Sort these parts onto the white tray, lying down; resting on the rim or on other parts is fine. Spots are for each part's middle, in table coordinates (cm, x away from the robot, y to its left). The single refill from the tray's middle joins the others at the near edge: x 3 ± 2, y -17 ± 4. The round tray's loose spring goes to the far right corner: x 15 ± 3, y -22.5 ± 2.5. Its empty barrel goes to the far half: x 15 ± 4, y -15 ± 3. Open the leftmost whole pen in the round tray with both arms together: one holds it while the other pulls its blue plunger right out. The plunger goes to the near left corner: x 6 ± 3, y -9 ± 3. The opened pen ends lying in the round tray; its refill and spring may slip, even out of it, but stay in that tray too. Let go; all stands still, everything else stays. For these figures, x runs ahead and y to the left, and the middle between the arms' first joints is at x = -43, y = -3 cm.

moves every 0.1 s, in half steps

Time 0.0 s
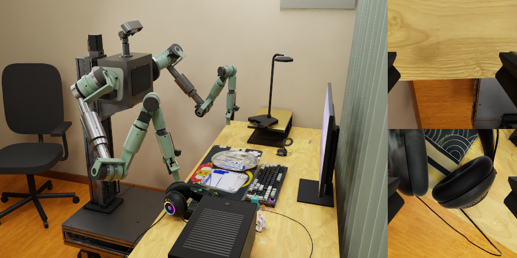C520 R481679585524597493532485406077e427662571 L554692795499600499466499406076e519668825

R512498517500496500460 L499500479
R525496534501492502460 L495502462501502502500
R545494562500482506460 L495500427500508500500
R562492586501474508476e580470522 L496500399500510500500e519484453
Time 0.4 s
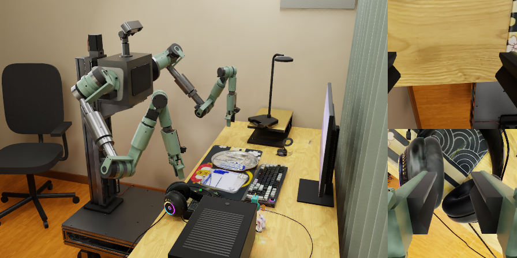C520 R485678591523597494539485409028e433661574 L554692786500600500464499407076e520668819

R571498598501464508500e581466524 L495504385500512500500e522478448
R573504599500458511500 L495506383500514500500
R572516602500456511500 L493510379500514500500
R572522602500456511500 L493514379500514500500
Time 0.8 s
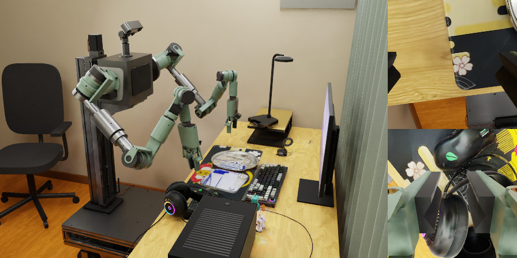C520 R502680615516599501568490427022e451655583 L553693758501600499454500411076e523662803

R571530598500460511500 L493520379500514500500
R571534598500460511500e557476554 L494524381501514502500
R568544595500462511500e550480558 L493528386501512502500e506470439
R567548593501466508500 L493528386500510500500e505468441
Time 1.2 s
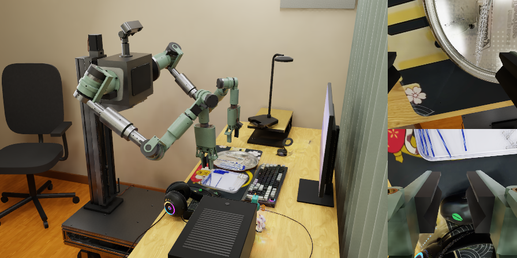C520 R517689635508600504586495450022e462651595 L553698732501600500446500416076e524657789

R564552592501470508500 L493524415500508500500
R563552588498472507500 L494518443
R547538566498480505500 L498510475
R531526546499488504500e516496558 L499504496
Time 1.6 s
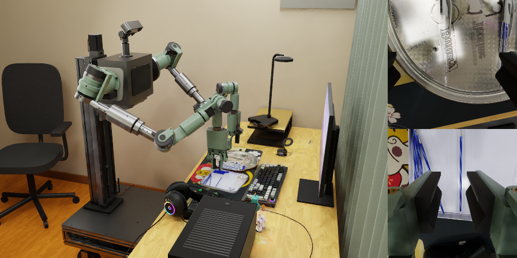C520 R528698651503600505594499466022e469648608 L553701721501600499444500417076e523653782

R516512522e505502538 L495504504e510496509
R504504505 L496504506e510496511
L498504505
L497504503
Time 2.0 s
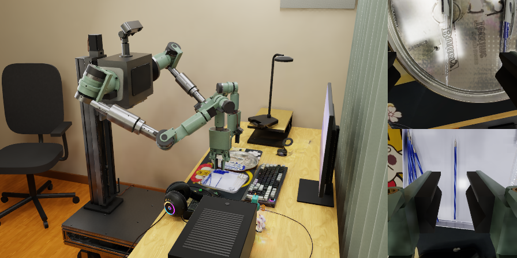C520 R530699653503600505594499467022e470648612 L553700721501600500444500417076e525653783

L497504503
L499502503
hold
hold
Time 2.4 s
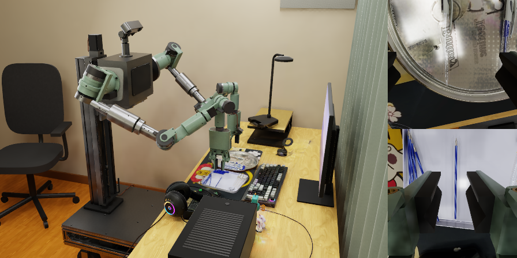C520 R530699653502600505594499467022e469648612 L552701721501600500444500417076e525653783

hold
R499520496498500501500 L491512512507502508460
R499538492494500502500 L485524522512502517460
R500548489494500502500 L489536517508502512460
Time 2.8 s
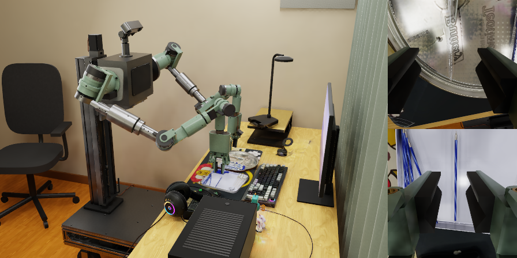C520 R530704652501600503594500467022e469650612 L551704724495600505443501418038e525652783

R501548491494500502500 L496544506501500502476
R500538494e488518519 L497538503500500500495
R499526498e488518521 L497528503e505502515
R498518501 L500518500e509498514
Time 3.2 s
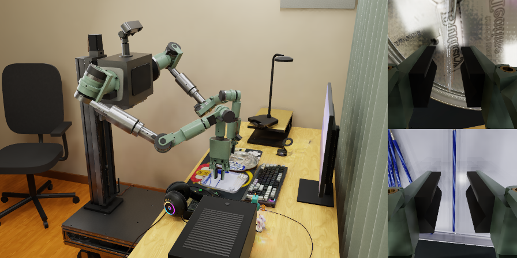C520 R530711650501600501594500467022e466653615 L550711724494600505442501418021e524654785

R500514500 L503512501
R500506500 L500506500
hold
hold
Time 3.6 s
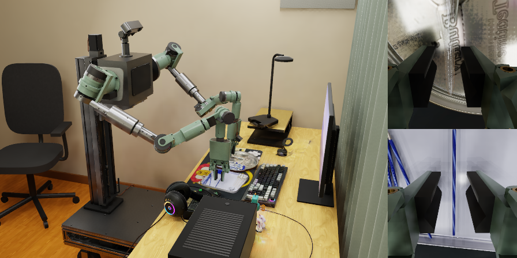C520 R530712650500600501594500467022e466653615 L550712724494600505443501418021e525654786

hold
R500502500 L500502500
R500504500 L500504500
R500506500 L500506500
R500506500 L500506500
hold
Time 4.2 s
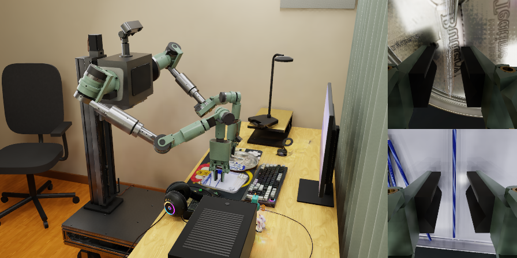C520 R530713650501600501594500467022e466654615 L550713724494600505443500418021e525654786

R501502502e495508517 L500502500
R501504502e494508519 L500504500e510494509
R499506503 L500506500e510494511
R500506500 L503506501
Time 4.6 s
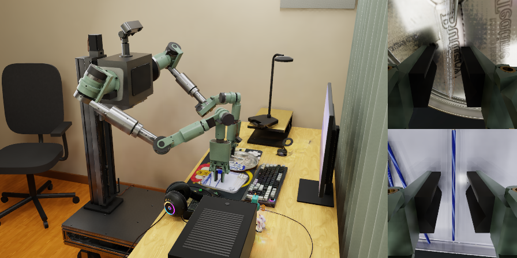C520 R530714651501600501594499467022e465655617 L550714725494600505442501418021e526653787

R500500500 L500500500
R500500500 L500500500
L500500500
L498498501
hold
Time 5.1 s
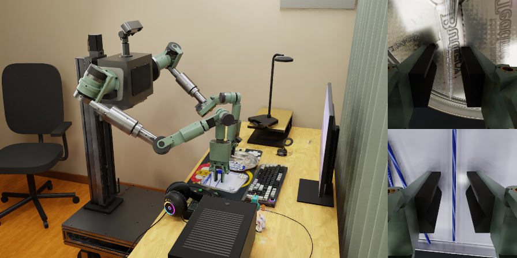C520 R530714651501600501594500467022e465655617 L550714724494600505442500418021e526653787

R500502500
R500504500
R500506500
R500500500
R500500500
R500500500
R500498500
R497498499
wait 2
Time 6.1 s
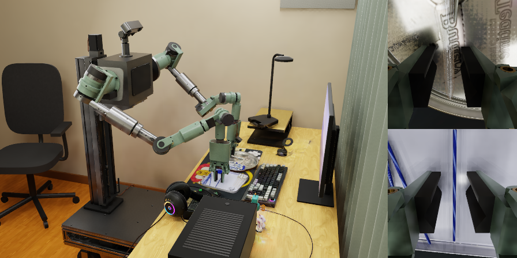C520 R530714651501600501594499467022e465655617 L550714724494600505442500418021e526653787

hold
R500498500500500500478 L500498500500500500479
R500498500500500500478 L502498499500500500479
R500500500500500500487 L503500501500500500487
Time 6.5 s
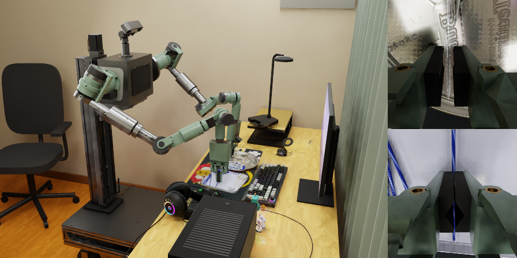C520 R530714651501600501594499467001e465655617 L550714724494600505442500418007e526653787

L500500500500500500494
L500498500500500500494
L500500500500500500494
R498480501 L502478499
R499462503 L501454497
R479464514500484500500 L506444468496480501493
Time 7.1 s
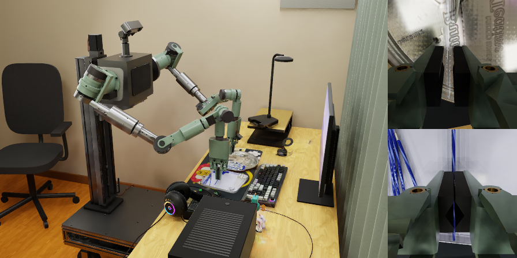C520 R529709651501600501595500470001e465654617 L550708724493600505445500416007e527651785

R462470524500468500500 L511444441494458502493
R463496522498472501500 L514458425492442501493
R474520516498482501500e479524512 L515476423492432501493
R486526507500490500500e479524514 L513484423491430503493
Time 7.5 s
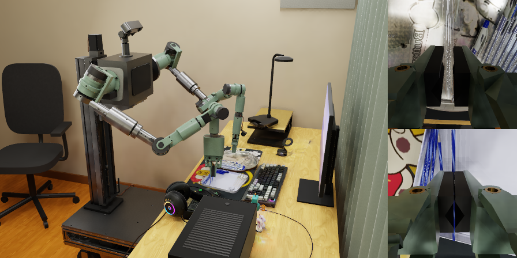C520 R522709655500600500599500486001e463657618 L553701709492600496488495401007e527645776

R493522505 L514482421491430503493e499474468
R498516501 L513484430492444503493e505470473
R500512500 L513484440494460500493
R501506502 L505492466498480501493
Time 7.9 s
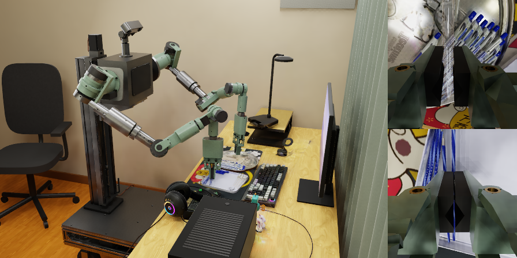C520 R522712655500600500599500487001e462659618 L555698696493599488526490404007e526641770

L501498491
hold
hold
hold
R500500500500500500514 L495498480497494499493
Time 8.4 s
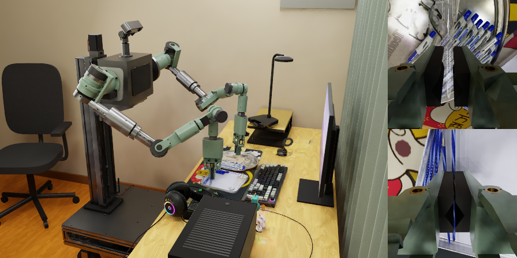C520 R522712655500600500599500487001e462659618 L556698695494599487528489404007e526640769

R502498499500500500512 L489500462497486499493
R497480497500500500511 L482500445495478498493
R494462494 L481498435492472496493e488490477
R486448473500528500500 L480498431492468496493e488490477
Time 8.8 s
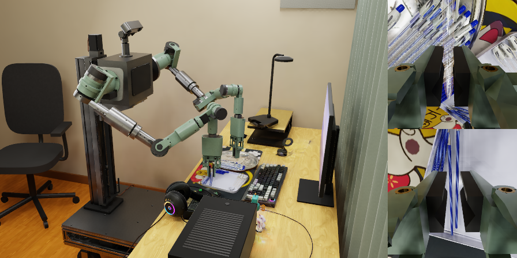C520 R520708655500600500599500483011e462658618 L552698683498598482545485412007e522639764

R480442454500554500500 L482500432494464496493
R477454440500574500500 L480500431492462494493
R475466435500588500500e481518500 L480498431492462494493
R476474438500592500500e479518507 L480498431492464496493e483478470
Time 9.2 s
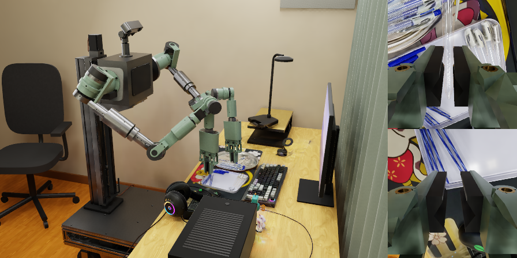C520 R517699643501600500579499438011e460659616 L549698670506597478565479427007e517638758

R479478446500594500500 L480500431492466496493e487472469
R479480448500592500500 L482504432494468494493
R480480450500592500500 L482508432494468496493
R478480449500592500500 L482522436495476498493
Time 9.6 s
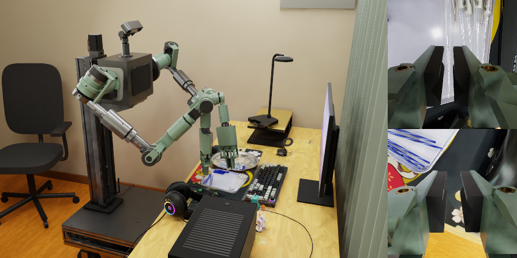C520 R512694631501600500519499402011e457662618 L544699656514596475581474448007e513631750

R479480448500592500500 L489534445496482495493
R478478444500590500500 L495538463497490497493
R477476440500586500500 L501538478
R480480450502564499500 L500532489e488462477
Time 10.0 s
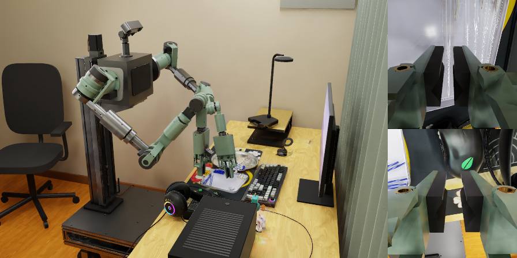C520 R508689620501600499453500412011e457662619 L542707647518595475585472455007e511621745

R486484460502544499500 L502522493e489468481
R493492479500522500500 L502514495
R498496494 L501510497
L499506498e492488490
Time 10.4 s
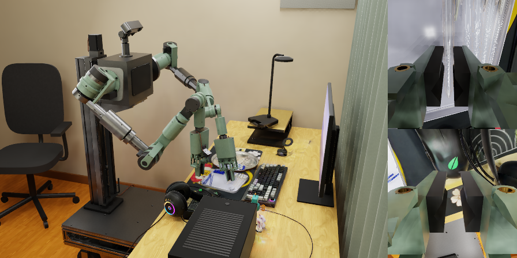C520 R506687615501600500437501422011e457662618 L543711647519595475585472455007e510618743

Le495486493
hold
hold
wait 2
L502498499500500500517
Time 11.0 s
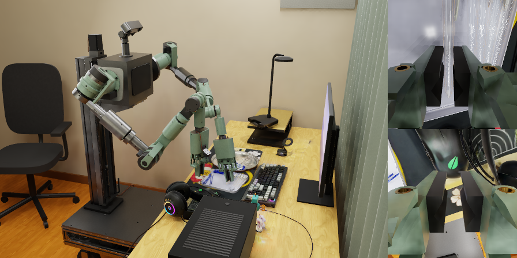C520 R506687615501600500437501422011e457662618 L542711646518595475585472455008e510616742

L500498500500500500517
L497480503500500500515
L496460506500500500505
L504442535503520497500
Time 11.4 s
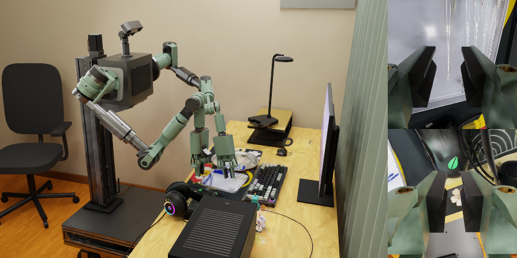C520 R506687615501600500437501422011e457662618 L541706648517595474583472452022e516613746

L508434563505540496500
L525454589508562493500
L530476602509580490500
L527490599509582490500
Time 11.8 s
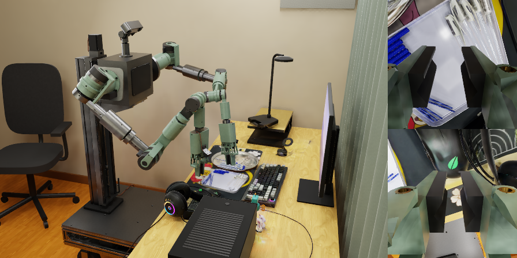C520 R506687615501600500437501422011e457662618 L545698666510596473547472416022e536607764

L524494591509582490500
L522496586510582492500
L520496580510582492500
L519494578510582492500
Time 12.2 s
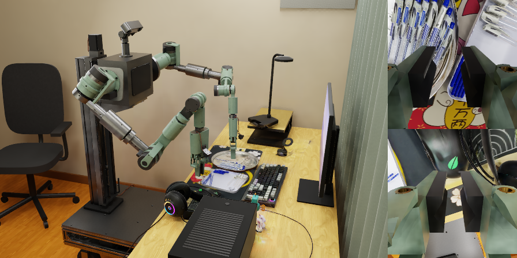C520 R506687615501600500437501422011e457662618 L549697683501598478484478404022e546605779

L517496577510582492500e519510548
L517500577509582490500e516516545
L515504579509582490500
L518506581510582492500
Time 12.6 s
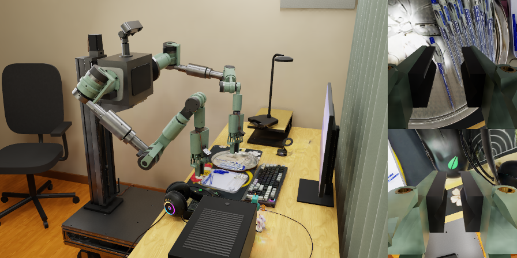C520 R506687615501600500437501422011e457662618 L552697700497599486427488433022e549606788

L518508581510582492500
L519514589509582490500
L519520595511582490500e511518555
L518530593509574490500e509528554
